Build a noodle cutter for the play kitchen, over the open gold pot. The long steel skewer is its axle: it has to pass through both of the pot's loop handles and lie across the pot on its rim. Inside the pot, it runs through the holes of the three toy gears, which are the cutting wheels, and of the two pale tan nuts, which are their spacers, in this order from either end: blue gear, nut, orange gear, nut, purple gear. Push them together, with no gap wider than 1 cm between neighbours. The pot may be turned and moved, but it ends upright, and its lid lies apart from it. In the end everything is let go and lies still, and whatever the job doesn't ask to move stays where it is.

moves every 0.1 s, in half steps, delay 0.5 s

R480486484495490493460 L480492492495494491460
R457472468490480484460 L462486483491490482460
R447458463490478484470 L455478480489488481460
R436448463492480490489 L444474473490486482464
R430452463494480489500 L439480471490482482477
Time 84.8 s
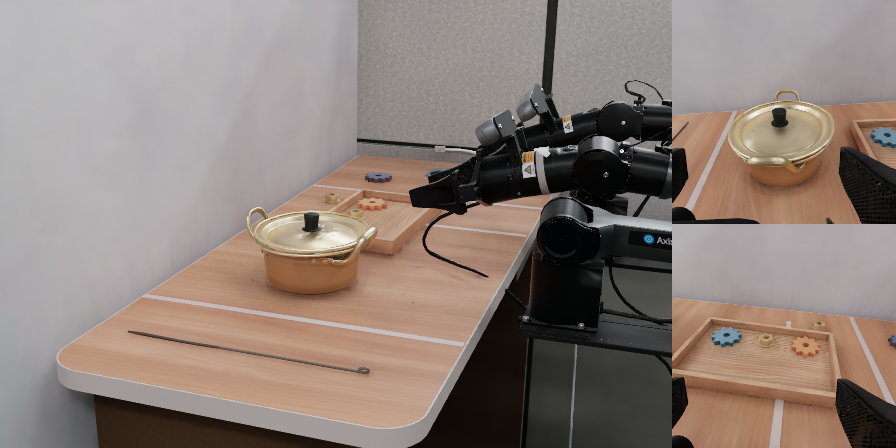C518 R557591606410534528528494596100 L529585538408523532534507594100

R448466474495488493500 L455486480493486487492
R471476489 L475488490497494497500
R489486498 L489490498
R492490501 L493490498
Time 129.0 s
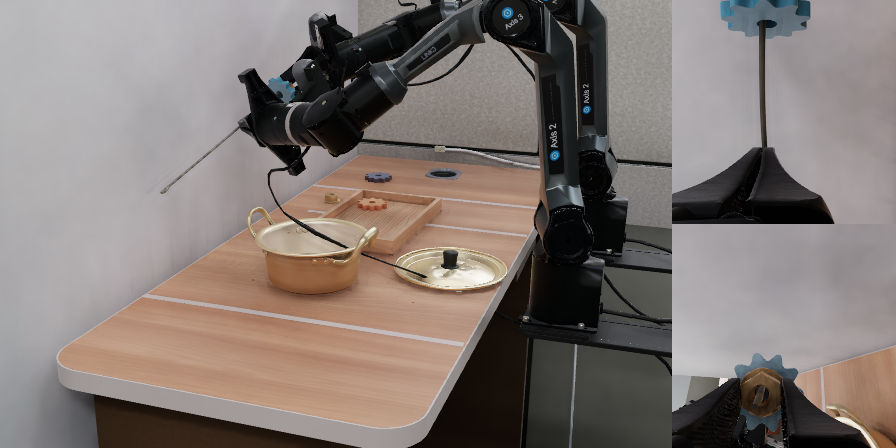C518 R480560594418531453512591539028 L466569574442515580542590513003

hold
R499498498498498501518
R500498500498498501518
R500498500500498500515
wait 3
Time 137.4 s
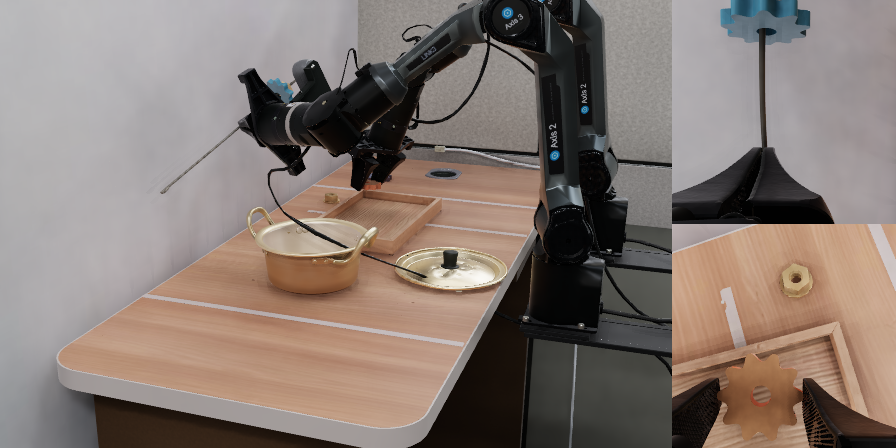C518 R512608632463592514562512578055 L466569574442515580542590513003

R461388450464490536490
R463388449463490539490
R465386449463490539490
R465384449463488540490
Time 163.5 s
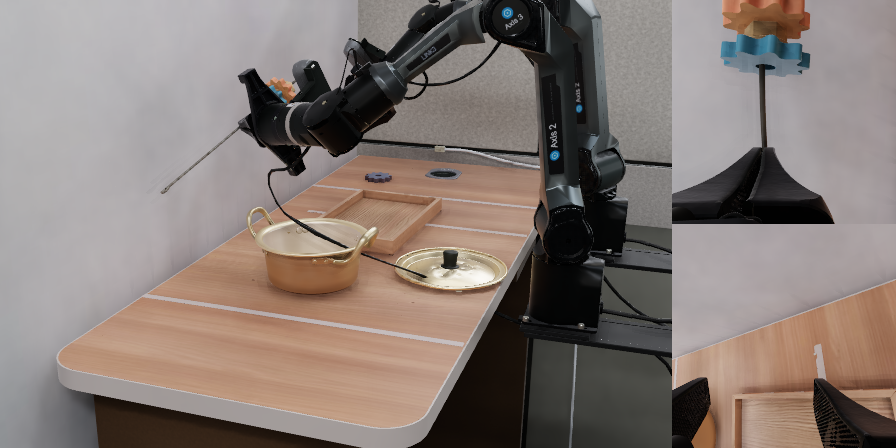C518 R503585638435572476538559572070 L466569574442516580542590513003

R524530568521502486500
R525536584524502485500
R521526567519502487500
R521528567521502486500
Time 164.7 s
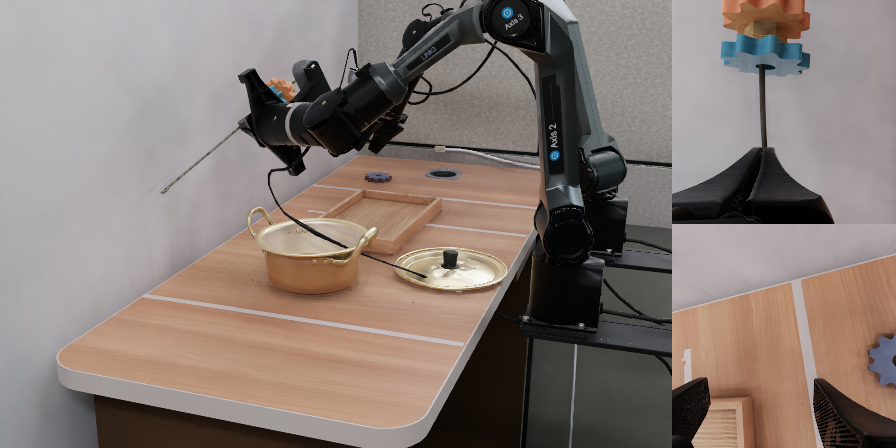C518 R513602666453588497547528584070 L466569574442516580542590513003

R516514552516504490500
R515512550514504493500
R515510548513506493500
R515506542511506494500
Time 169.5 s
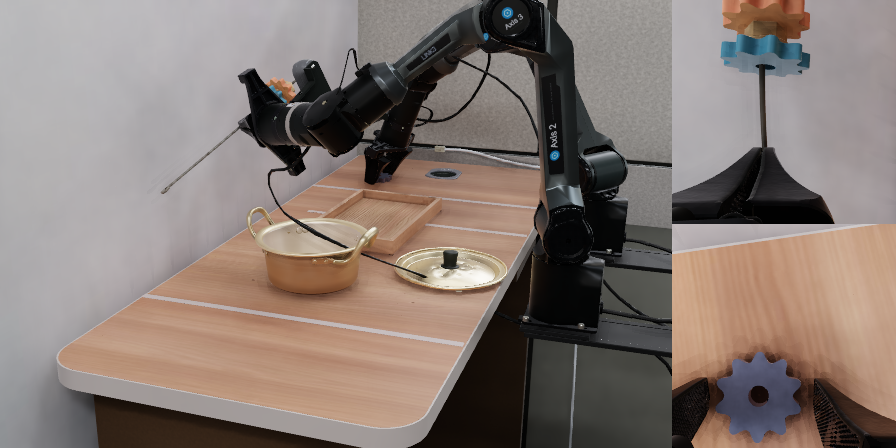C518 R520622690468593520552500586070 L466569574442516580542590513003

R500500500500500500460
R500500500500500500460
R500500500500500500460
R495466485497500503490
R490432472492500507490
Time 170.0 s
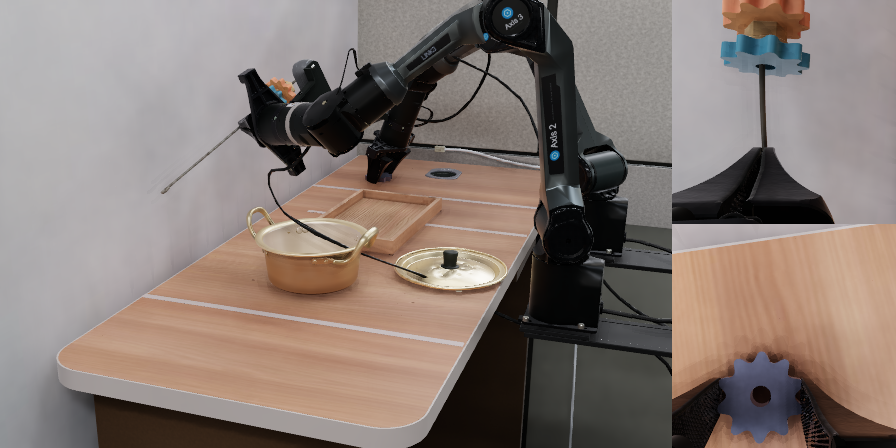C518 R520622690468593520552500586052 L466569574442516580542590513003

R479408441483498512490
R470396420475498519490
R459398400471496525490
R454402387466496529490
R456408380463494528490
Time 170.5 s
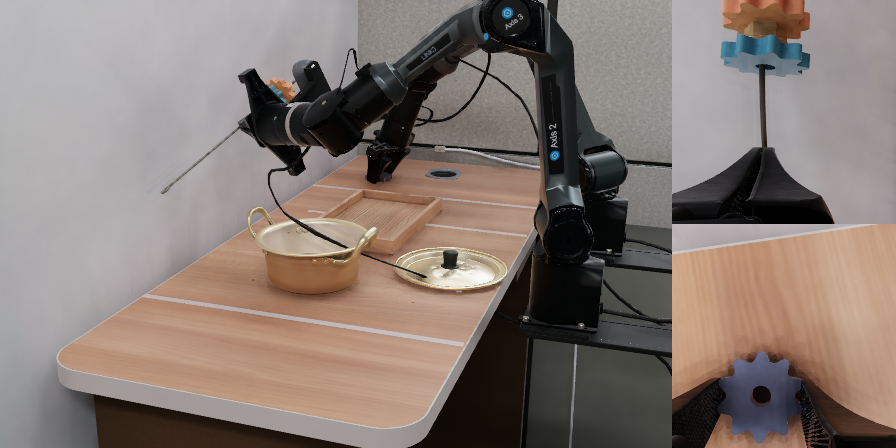C518 R520622690468593519552500586052 L466569574442516580542590513003

R456410375461494528490
R456410375463494528490
R456410375463494528490
R459408377461494528490
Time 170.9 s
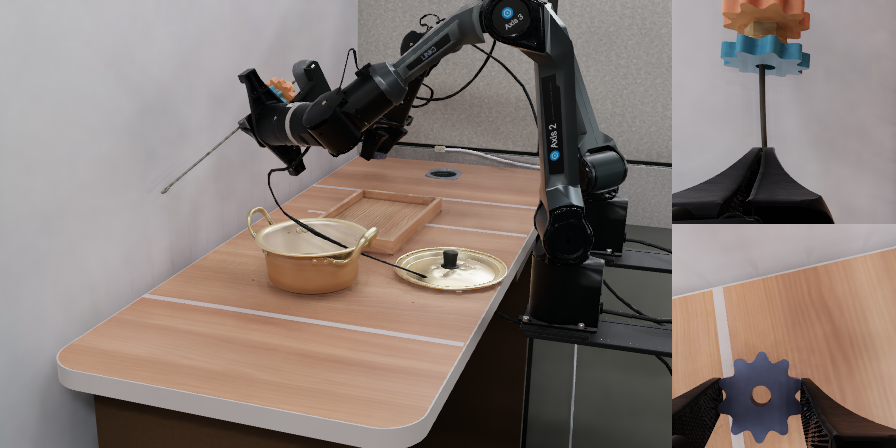C518 R516607679459591508552516584052 L466569574442516580542590513003

R459408377461494528490
R461406376461494528490
R460404374461492528490
R460404374462492530490
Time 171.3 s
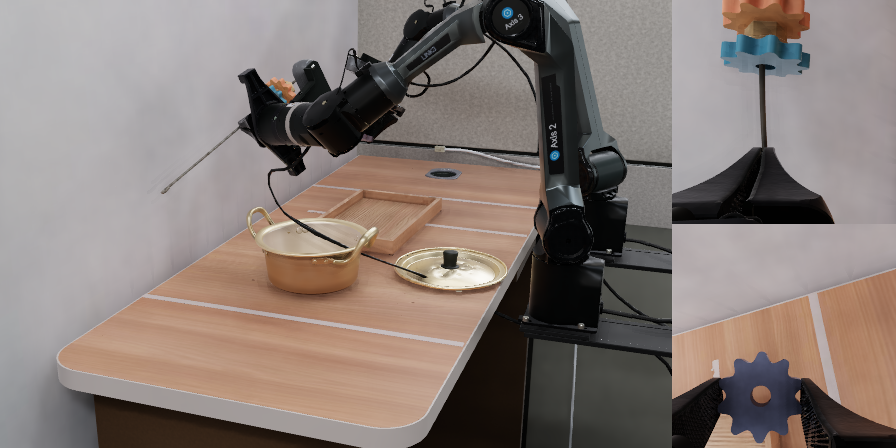C518 R509593661445583491547540579052 L466569574442516580542590513003

R461404376462492530490
R461402378464494530490
R463402377464494530490
R464406385466494529490
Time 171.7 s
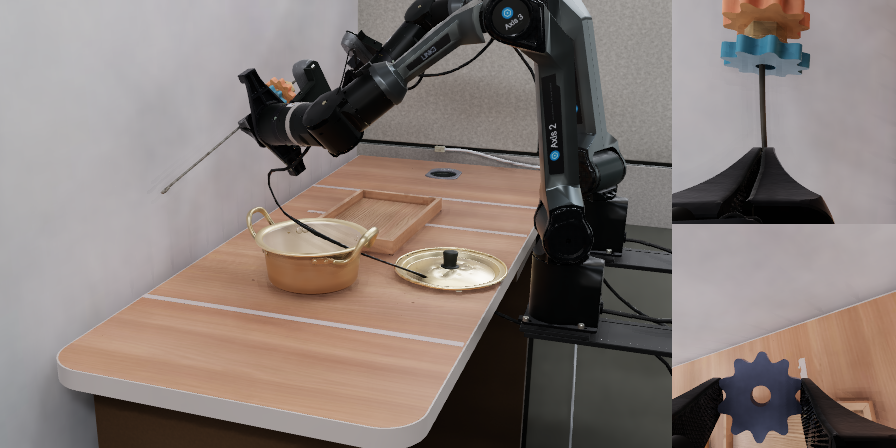C518 R501580643433570476539561569052 L466569574442516580542590513003

R466410391466494529490
R471434417474498524490
R479454440483498517490
R485472458489498512490
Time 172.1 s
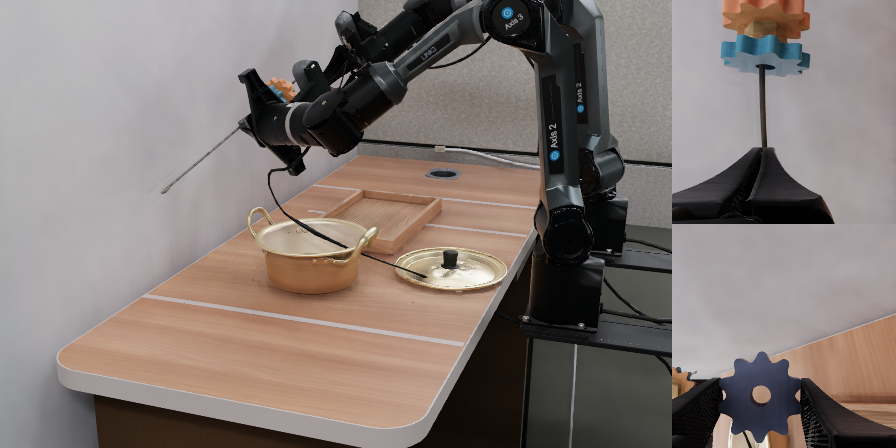C518 R495568627425555464529577557052 L466569574442516580542590513003

R493478475495498510490
R495488480499498509490
R495492485500498506490
R494496483502498506490
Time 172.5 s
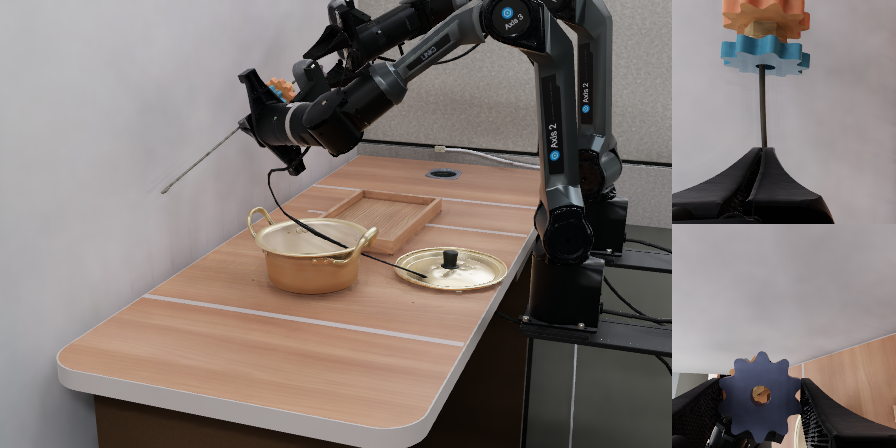C518 R488556608420536452516590541052 L466569574442516580542590513003

R497494486502498506490
R497498486502498506490
R495500485
R494498483
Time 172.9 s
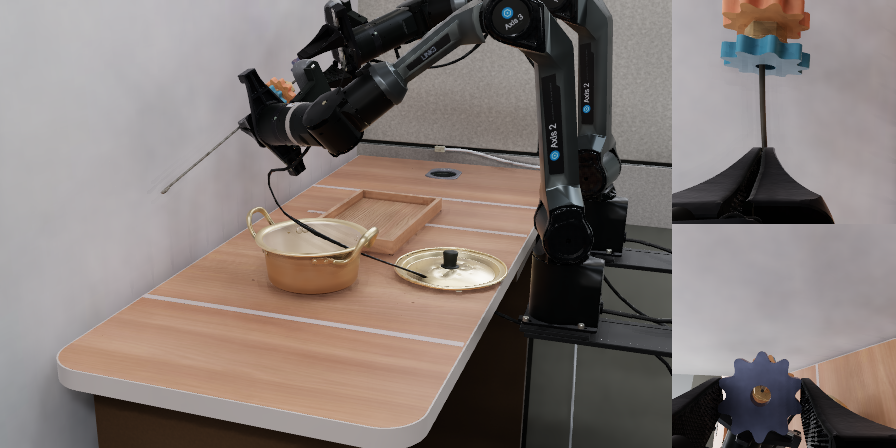C518 R487555605419532452514592537052 L466569574442516580542590513003

R495494487
R499494492
R500494494
R500494494
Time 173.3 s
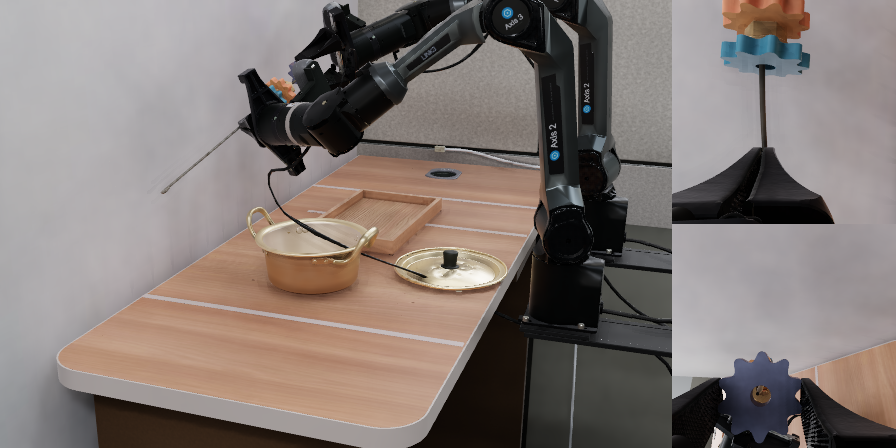C518 R486557604418532453514592538052 L466569574442516580542590513003

R500492494
R501492496
R501494496
R501496496
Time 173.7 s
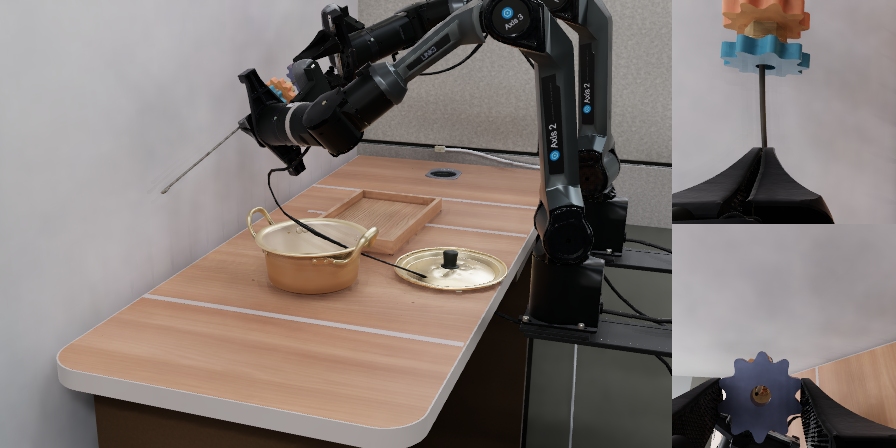C518 R485557603418531453513592538052 L466569574442516580542590513003

R501496497
R501496497
hold
hold
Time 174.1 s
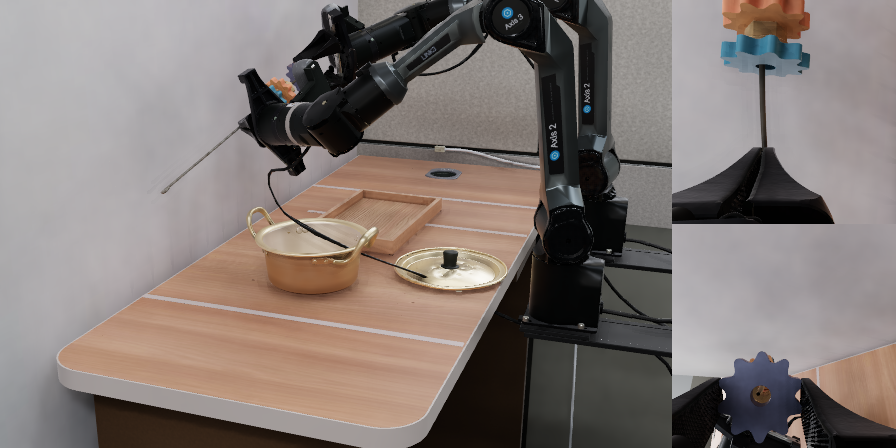C518 R485557602418531453512592538052 L466569574442516580542590513003

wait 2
R498498494
R497500491
R494502489
R491504493
R490508495
R488510496
R490510497
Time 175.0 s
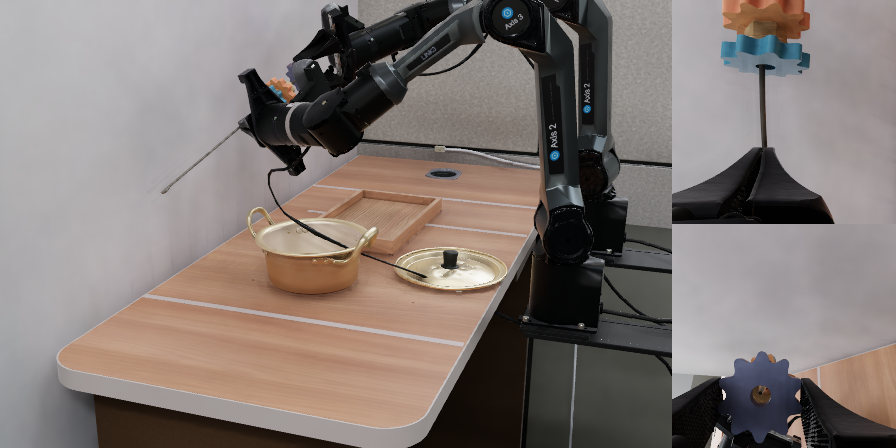C518 R485557602418531452511592538052 L466569574442516580542590513003

R493510498
R494510502
R494510502
R494510502
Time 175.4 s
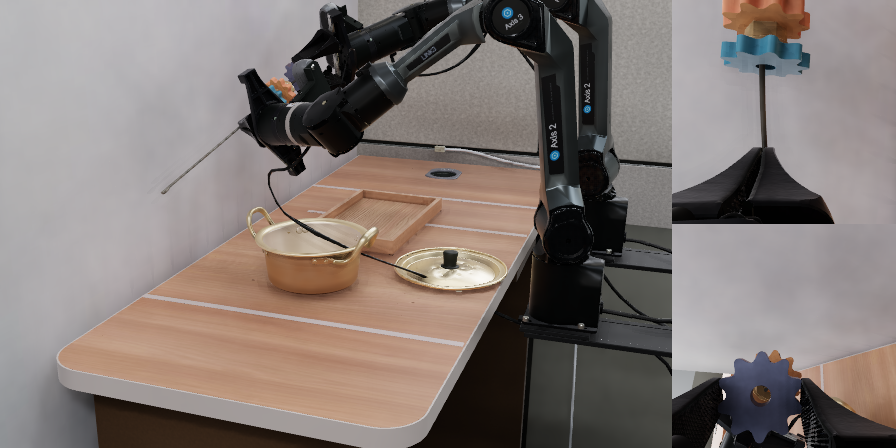C518 R484556600418530451510592539052 L466569574442516580543589513003

R494510502
R496510501
R497508503
R499508504
R499506504
R499504504
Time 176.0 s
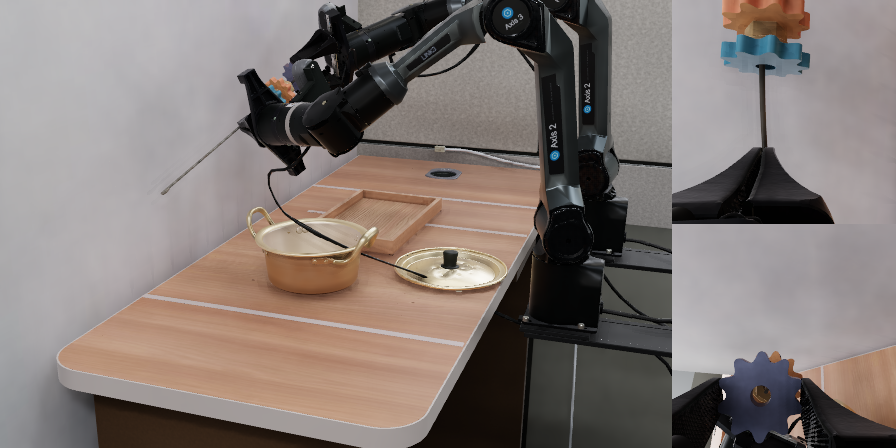C518 R484556599418530451510592539052 L466569574442515580543589514003

hold
hold
hold
hold
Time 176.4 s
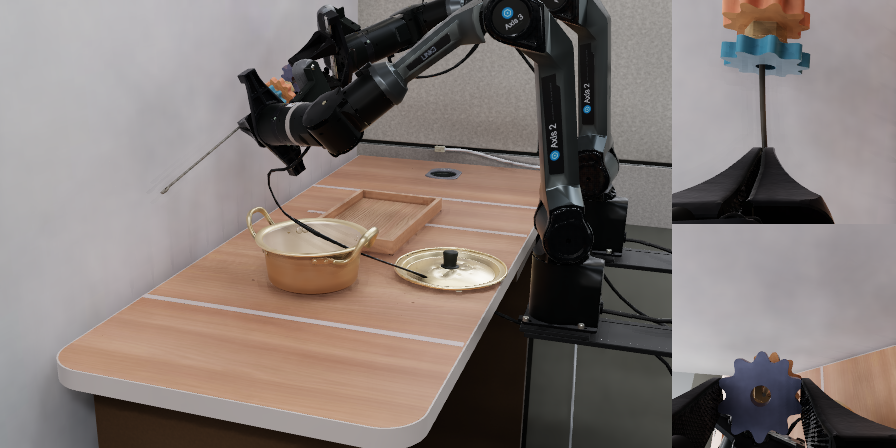C518 R483557599418530451511592539052 L466569574442515580542590513003

R491506486
R483512474
R475516464
R473518461
R474516462
R476514468
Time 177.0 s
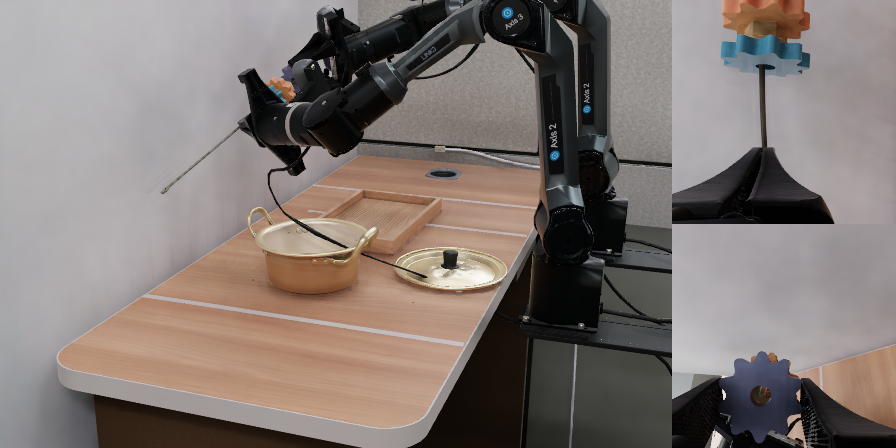C518 R483558599418530452511592538052 L466569574442515580542590513003

R481512475
R484510478
R485506482
R488504483
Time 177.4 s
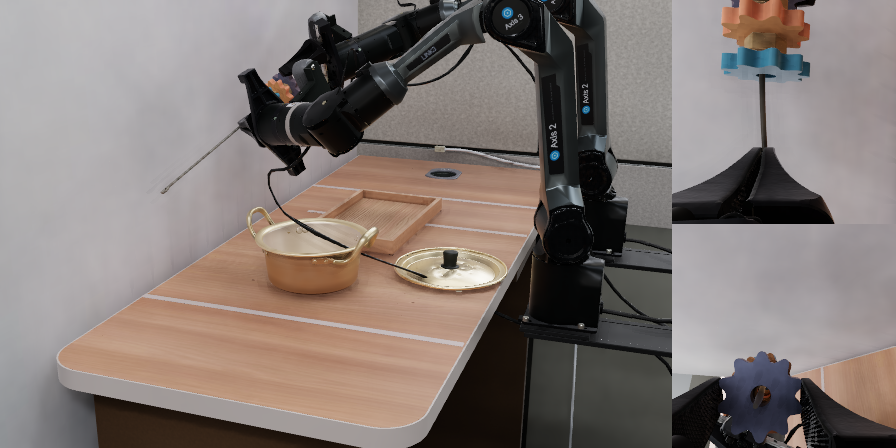C518 R479560594418530452511591539052 L466569574442515580542590513003

R488504485
R488504485
R492502488
R492500488
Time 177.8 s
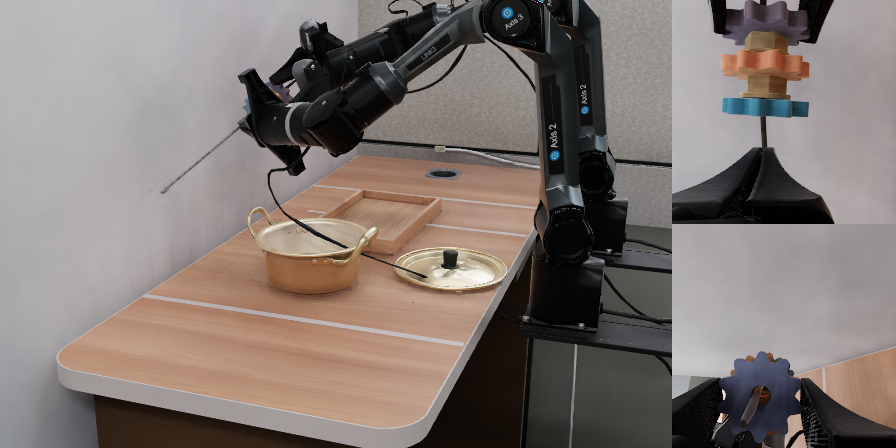C518 R476563590418531452512591539052 L466569574442516580542590513003

R492500488
R493500492
R495498493
R496498495
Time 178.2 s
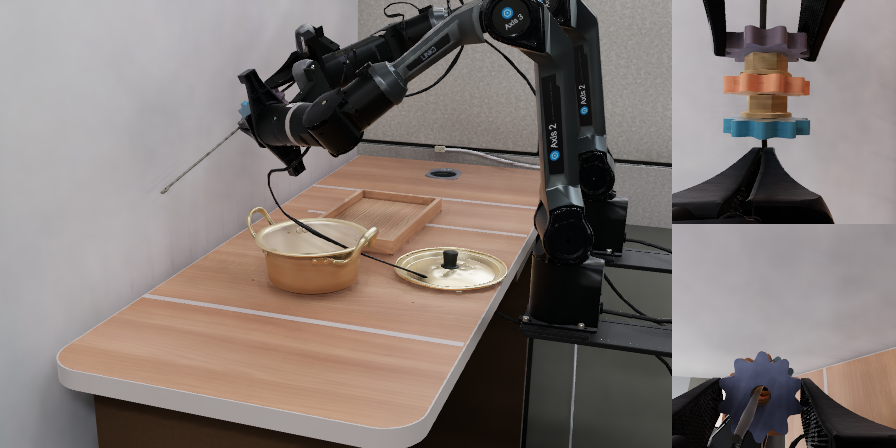C518 R475564588418531452512592538052 L466569574442516580542590513003

R496498495
R498496494
R498498494
R499498496
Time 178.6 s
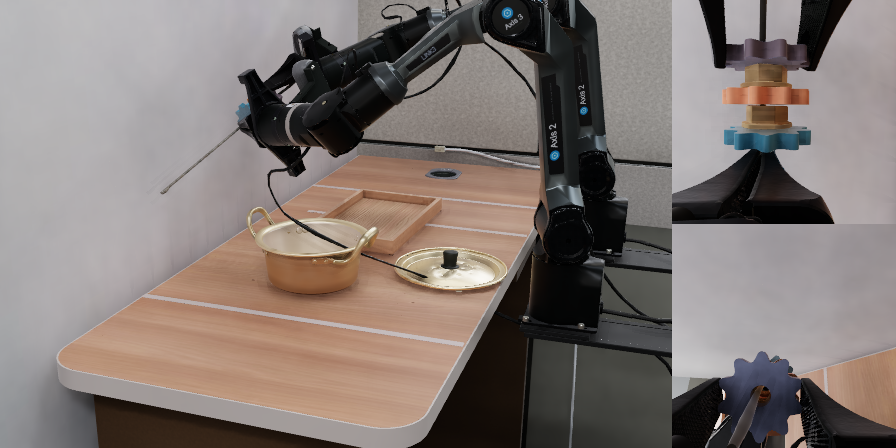C518 R474564586418531452512591539052 L466569574442516580542590513003

R499498496
R499498496
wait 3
R501500497498498501518
R501500497498498501518
R501500497498498501515
hold
hold
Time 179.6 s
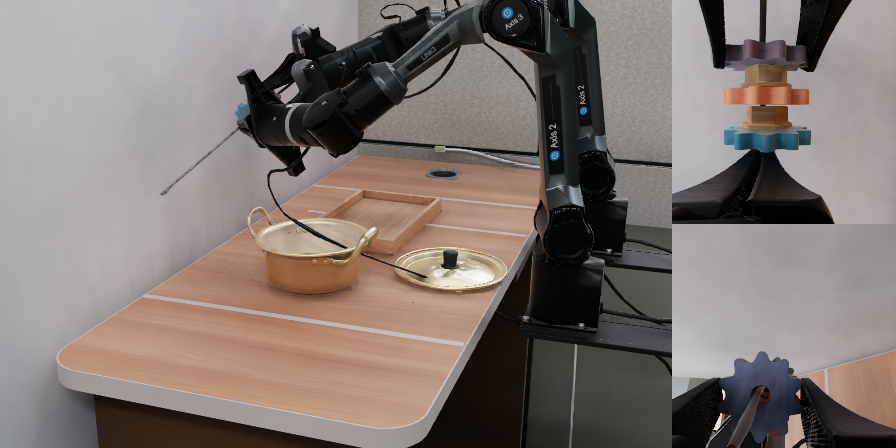C518 R473564586418531452511591539052 L466569574442516580543589514003

hold
hold
R532498501
R560496502499500498500
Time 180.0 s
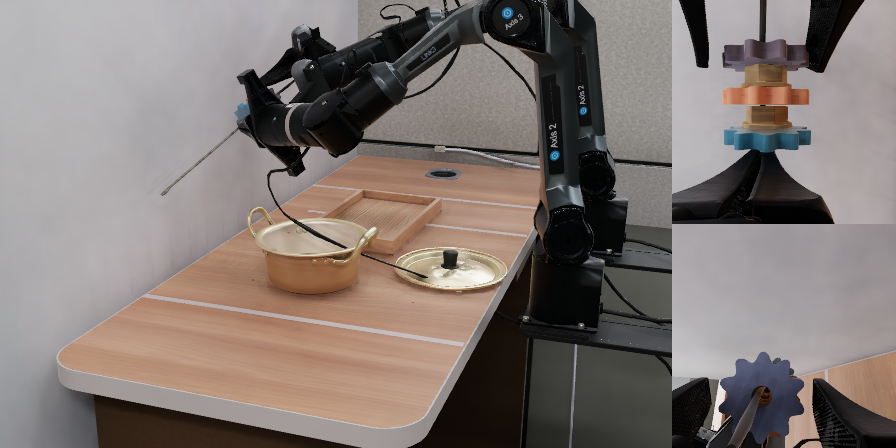C518 R473564586417530452511591539068 L466569574442516580543589514003

R570494505
R579488513501504497531 L496500495
R585490519503504497531 L495502491
R585494519502504495517 L495502491
R587502518504504492500 L492508507497490492498
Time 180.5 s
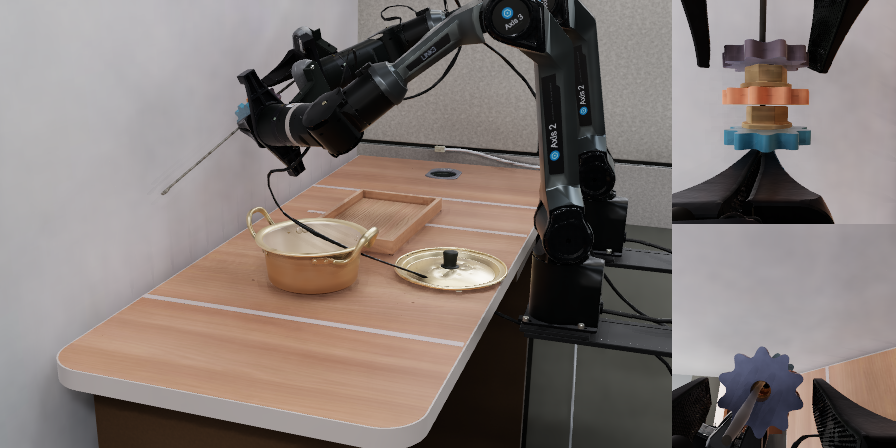C518 R474564586418530451511592538068 L466569574442516580543589513003

R591506517503504490500 L492512524498482484498
R593510516503506490500 L492514539501476478498
R594510516502506489500 L496512542504474475498
R593512516502506489500 L500514536503474473498
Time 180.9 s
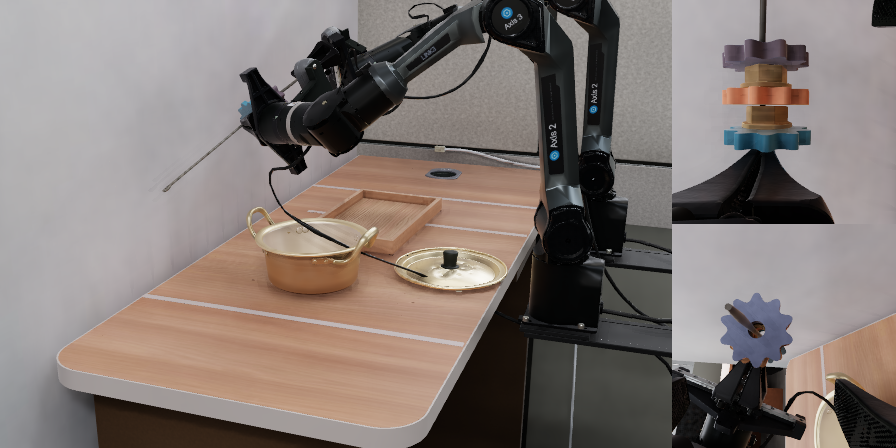C518 R486564585419532450513592537097 L467568575443515581542590513003

R595512518502504489500 L501516534503472471498
R594514516502504489500 L505516528503472471498
R594514514504504488500 L509514525505474471498
R594516514504506486500 L510512522505474473498
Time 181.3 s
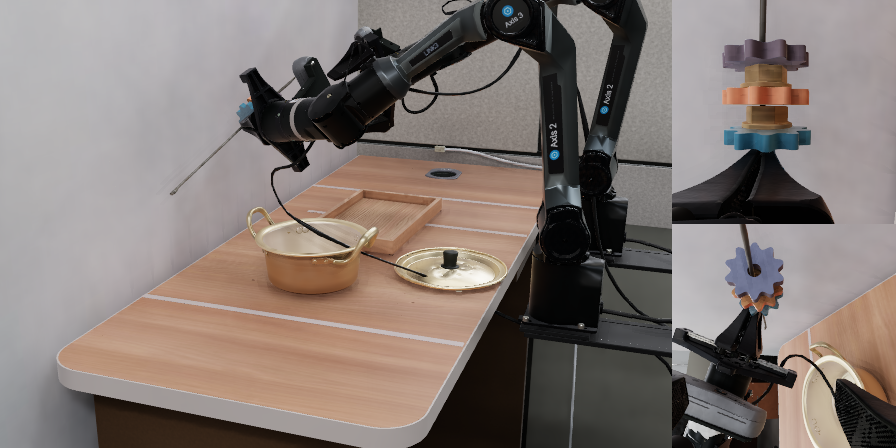C518 R502565587421536451518591537099 L466570580439520577547587515003

R565512511503506490500 L507506513504480482498
R536508506502504493500 L511504513503478478498
R515504505 L518502515503474471498
R507502508 L526504514503468465498
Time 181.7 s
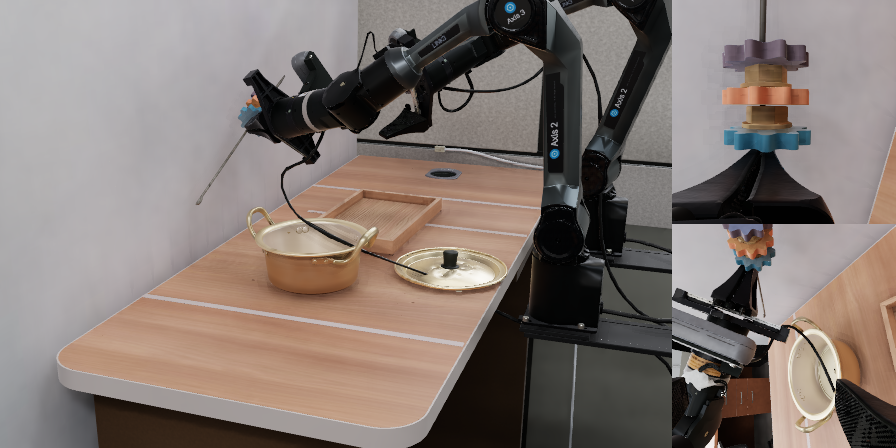C518 R515567589422540452523590537099 L467572586433528569555581520003

R507502508 L529504511504466463498
R505502507 L530510500504468458498
R504502505 L531514491504470456498
R501502504 L532520482504472456498
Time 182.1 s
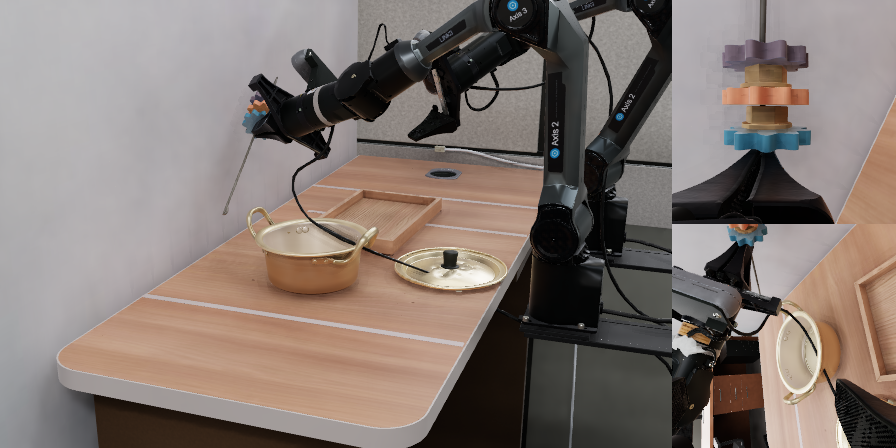C518 R526568590424544452528588538099 L469575590430537560563573528003

R501502504 L533524480501476455498
R499502504 L531524479502478457498
L529522479500482464498
L526520483502486470498
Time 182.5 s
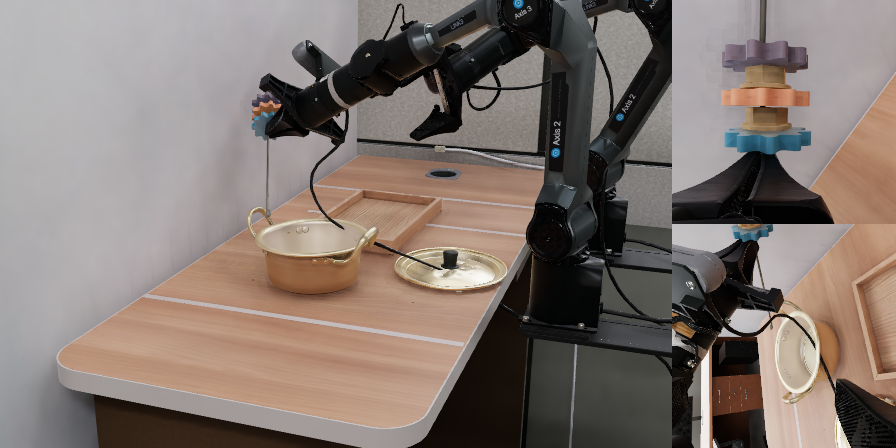C518 R527568590424545453529588538099 L474576592429551548570559540003

L520516485500488475498
L516512486501490478498
L512510485500492483498
L512512487500492483498
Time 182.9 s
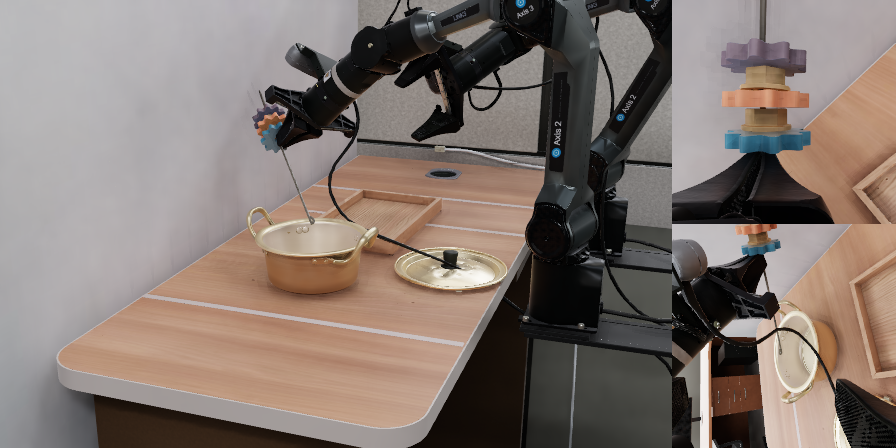C518 R527568590424545454529588538099 L479580588437567539575542551003

L512514485500492483498
L511512488501492485498
L506508492500494489498
L502506495500498494498
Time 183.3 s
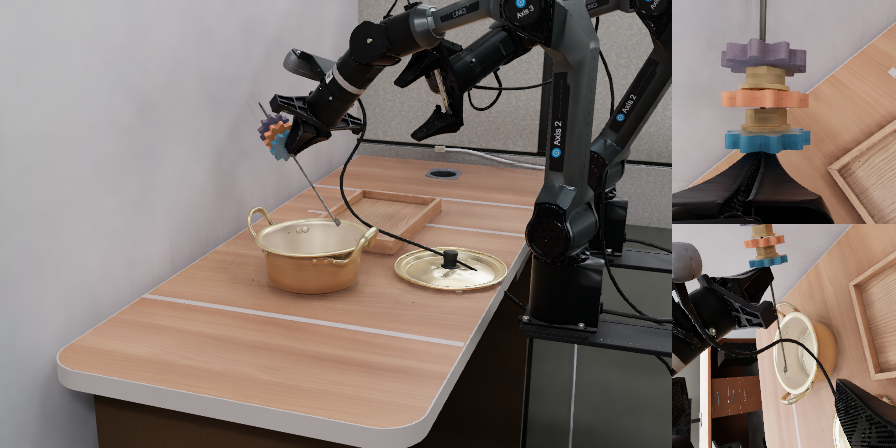C518 R527568590424545454529588538099 L482583587444575536577531556003

L501504496
L501504497
L501504497
L501504497
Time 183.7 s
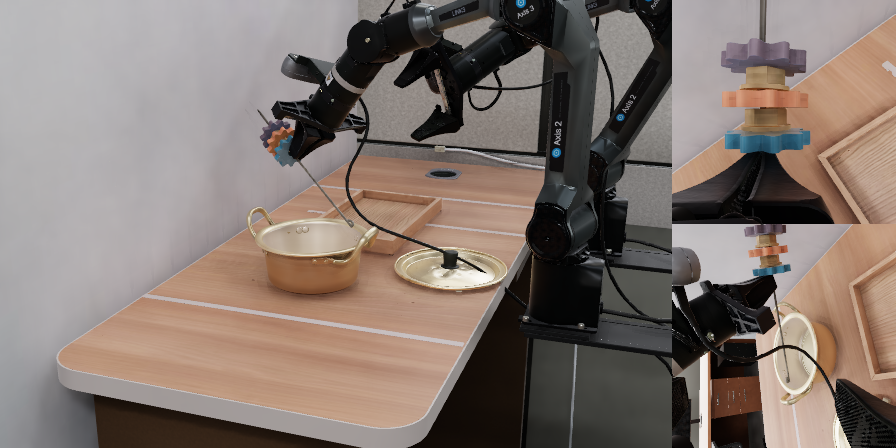C518 R527568590423545454529588538099 L484584585448578534577525559003

hold
hold
hold
hold
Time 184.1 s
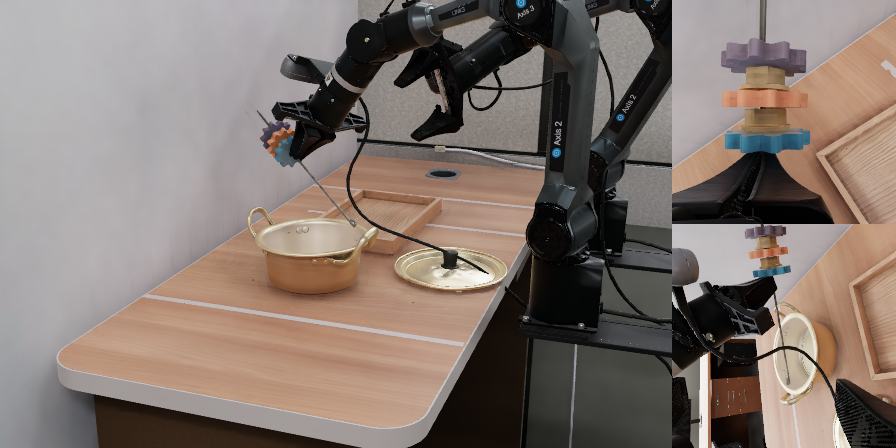C518 R527568590423545454529588538099 L484584585449579534577524559003

L501500496502498499498
L501500491504496499498
L505504483
L510508480
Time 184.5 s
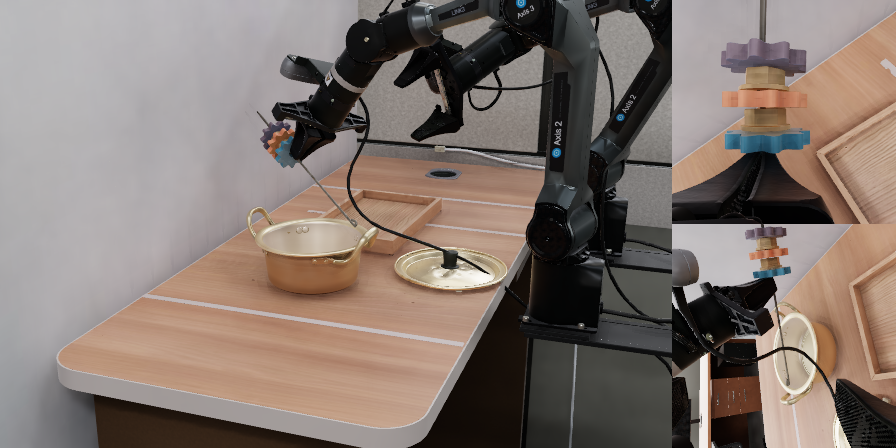C518 R527568590423545454529588538099 L484584584449579534577524559003

L515508476
L517504475
L518504473504500505498
L518504473504500505498
L515504471504498505498
L514506468503496503498
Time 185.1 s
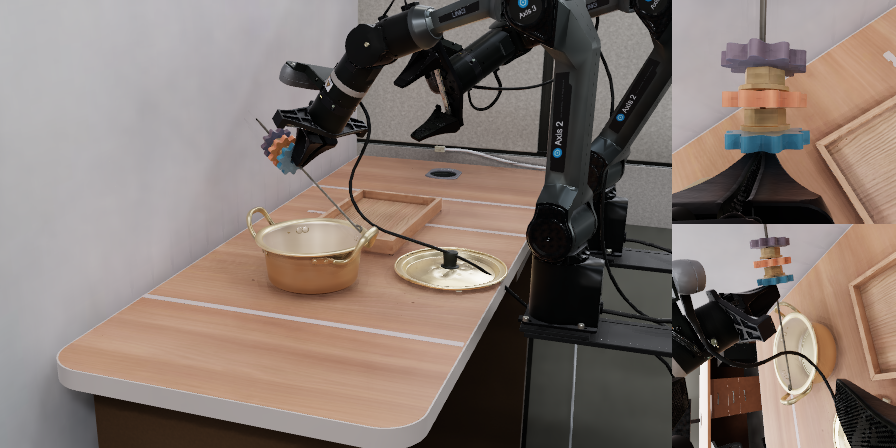C518 R527568590423545454529588538099 L485587582451581533577521561003

L511508458504490501498
L506510451508484497498
L505514441508476493498
L505516437509472490498
